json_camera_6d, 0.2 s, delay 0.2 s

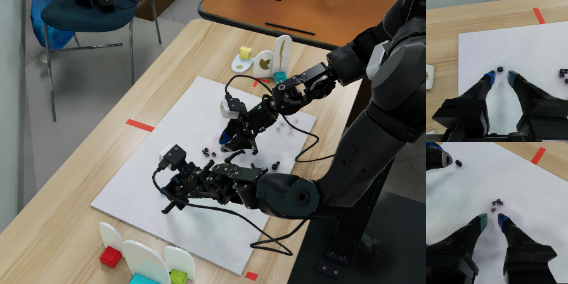R 23 9 1133, -72 55 42, -15 -71 68, 18. L -99 101 1042, -62 12 78, 58 -60 55, 25. Camera 870, 0 -69 -73
{"right": {"position": [0.023, 0.009, 1.133], "rotation": [-0.673, -0.433, -0.600, -0.150, -0.715, 0.683], "gripper": 0.018}, "left": {"position": [-0.099, 0.101, 1.042], "rotation": [-0.529, -0.795, -0.298, 0.585, -0.596, 0.551], "gripper": 0.025}}

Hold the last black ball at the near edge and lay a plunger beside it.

{"right": {"position": [0.008, 0.025, 1.147], "rotation": [-0.664, -0.433, -0.610, -0.161, -0.714, 0.682], "gripper": 0.019}, "left": {"position": [-0.115, 0.112, 1.061], "rotation": [-0.522, -0.800, -0.295, 0.592, -0.589, 0.550], "gripper": 0.026}}
